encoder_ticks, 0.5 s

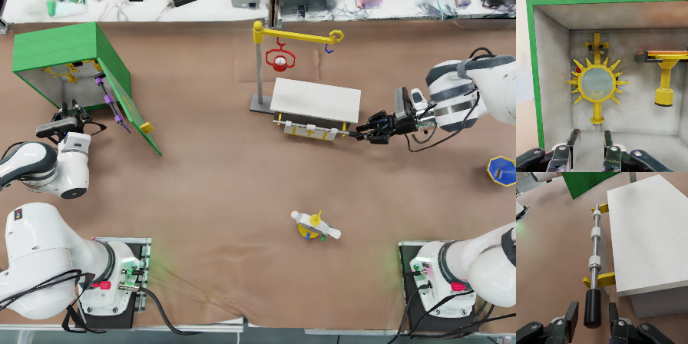R joints 36 14 -29 -143 84 118 -132, 419 -297 95, 0 83 -56, 94 -19 -29, 35. L joints 113 77 -59 -148 -148 125 -119, 536 712 110, 96 28 -8, 28 -96 0, 27. Camera -38 26 1051, 32 2 -95, 0 -100 -2
2453,2205,1718,418,3003,3392,551,35,3339,2925,1380,368,369,3473,698,27

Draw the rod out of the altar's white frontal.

2458,2221,1729,428,3015,3392,552,34,3339,2925,1380,368,369,3473,698,27
